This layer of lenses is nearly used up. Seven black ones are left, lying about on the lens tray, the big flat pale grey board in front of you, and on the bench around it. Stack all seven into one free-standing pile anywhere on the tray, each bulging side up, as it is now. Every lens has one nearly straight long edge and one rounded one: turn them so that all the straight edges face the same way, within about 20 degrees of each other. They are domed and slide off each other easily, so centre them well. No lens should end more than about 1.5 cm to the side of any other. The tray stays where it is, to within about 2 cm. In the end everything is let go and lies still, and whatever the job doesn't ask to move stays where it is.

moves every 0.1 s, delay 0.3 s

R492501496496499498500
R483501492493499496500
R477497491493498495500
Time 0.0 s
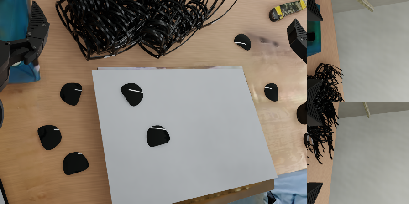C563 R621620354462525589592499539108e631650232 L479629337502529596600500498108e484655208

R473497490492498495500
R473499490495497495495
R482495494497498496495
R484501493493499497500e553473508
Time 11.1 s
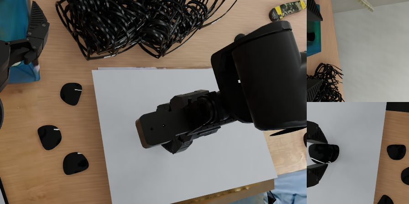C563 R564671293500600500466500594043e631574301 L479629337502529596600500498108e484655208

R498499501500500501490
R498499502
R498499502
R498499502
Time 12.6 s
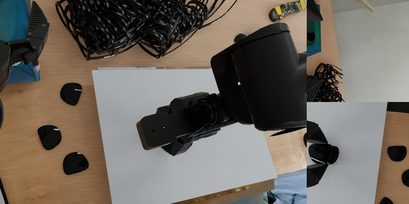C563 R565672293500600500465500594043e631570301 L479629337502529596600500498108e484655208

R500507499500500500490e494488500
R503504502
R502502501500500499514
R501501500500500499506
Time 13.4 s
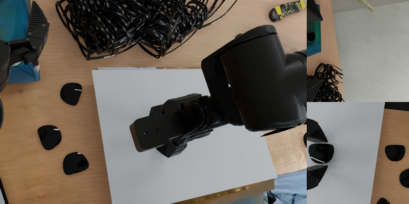C563 R563674293500600501464499593050e628567301 L479629337502529596600500498108e484655208

R505487502500500500506
R511485504
R521486510501495500500
R528487513500490500500
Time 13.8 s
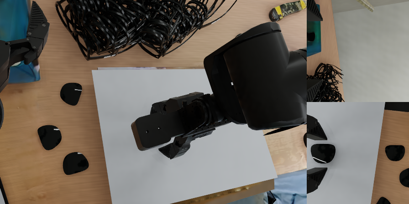C563 R563672293500600500464500593059e629564300 L479629337502529596600500498108e484655208

R533489513500488500505
R535491513500488500505
R536493512500488499500
R536494513500489499500
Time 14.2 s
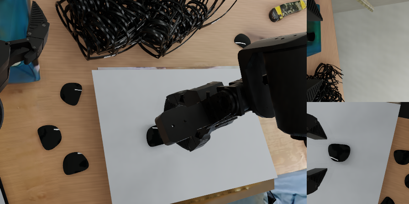C563 R571667298499600500455499589062e639559295 L479629337502529596600500498108e484655208

R536495512500489500500e538498469
R536495513500489500500e537504468
R535497512499489500500
R535497514499489500500
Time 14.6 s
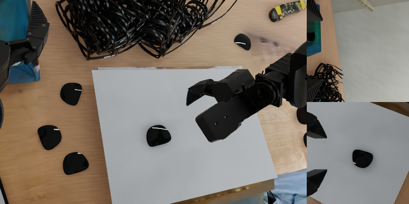C563 R585663304500600501439499579066e655553285 L479629337502529596600500498108e484655208

R535498514500489500500
R535498515500489500500
R535498514499489500500
R535499515500489500500e517519481
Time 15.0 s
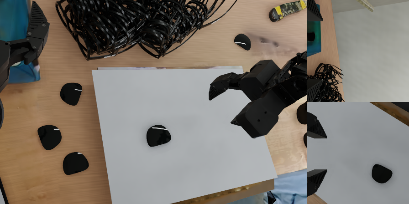C563 R598662310500600501425500566066e668556273 L479629337502529596600500498108e484655208

R534500515500489500500e514519484
R532501514500489501500
R534502514500489501500
R535503513499489500500
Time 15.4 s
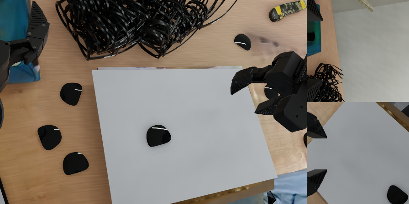C563 R614661317500600501413500550066e675562265 L479629337502529596600500498108e484655208

R534503514499489500500
R534505514499488500500
R534508513499488500500
R534509513500488499500e493502513
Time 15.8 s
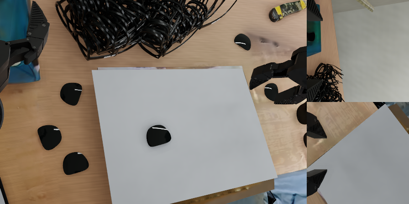C563 R625662323500600501407499536066e677564264 L479629337502529596600500498108e484655208

R533511512499488499500e492504515
R531513511499488500500
R529518510499488499500
R527522509499488499500
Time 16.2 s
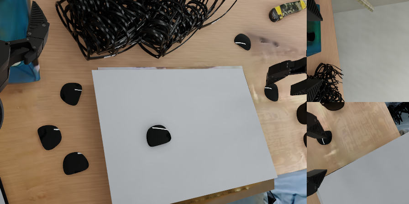C563 R639664329500600501402499518066e674564269 L479629337502529596600500498108e484655208

R515514503498493500500
R508516500
R505521500
R507523499
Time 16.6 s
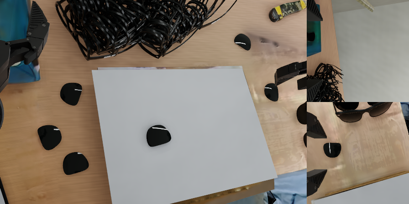C563 R650671334500600502400500501066e669566275 L479629337502529596600500498108e484655208

R503513498
R500510498
R499511498
R500512497
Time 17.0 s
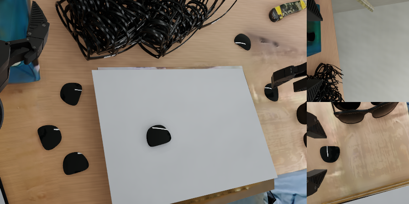C563 R652678335500600501400500501066e667568278 L479629337502529596600500498108e484655208

R500509497
R500507498
R500507498
R500508498
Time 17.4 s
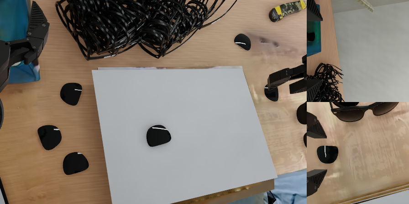C563 R652682335500600501400500501066e666570279 L479629337502529596600500498108e484655208

R500505497
R500505497
R500506498
R499504497
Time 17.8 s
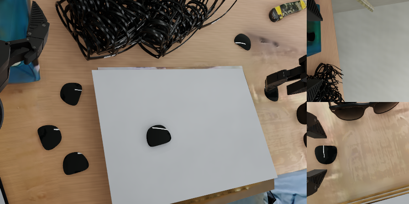C563 R652685335500600501400500501066e666571280 L479629337502529596600500498108e484655208

R499501498
hold
R500501498
R500501498
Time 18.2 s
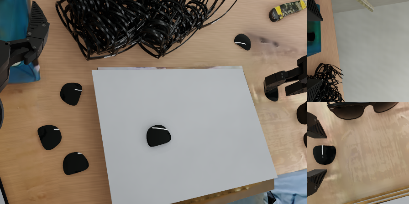C563 R652686335500600500400500501066e665571280 L479629337502529596600500498108e484655208

R500500498
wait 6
R498505500500500500489
R497511501500501500489
R498510500500501500489
R500507499500500499494
R500503500500500500488
R500502499500500500490
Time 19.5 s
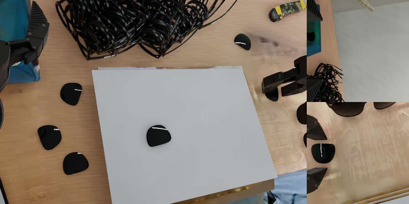C563 R652688335499600500400499501058e665572281 L479629337502529596600500498108e484655208

R501501499500500499484
R501501499500500499488
R502498499500500500492
R502495499500500500493
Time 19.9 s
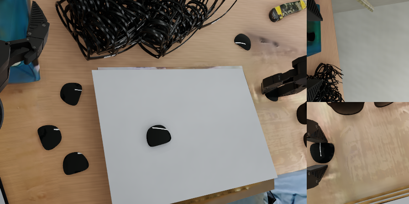C563 R651689335499600501400499501046e665572281 L479629337502529596600500498108e484655208

R502487499500500499493
R501480500500500499493
R500472502
R500467502
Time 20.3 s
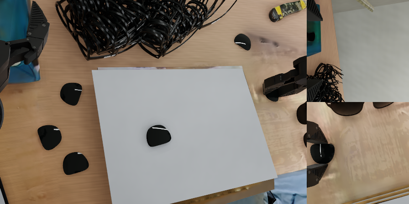C563 R652687335500600500400500501043e665571281 L479629337502529596600500498108e484655208

R495466500501505501490
R490467498501509501490
R484473494501510500490
R478477492501510500504e516501478
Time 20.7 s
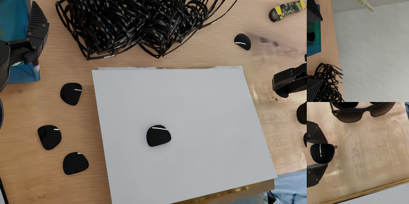C563 R651676335500600500400500503043e667568278 L479629337502529596600500498108e484655208

R474482488501510501500e516506477
R471485489501511501490
R469488488500511501490
R468490487500510501504
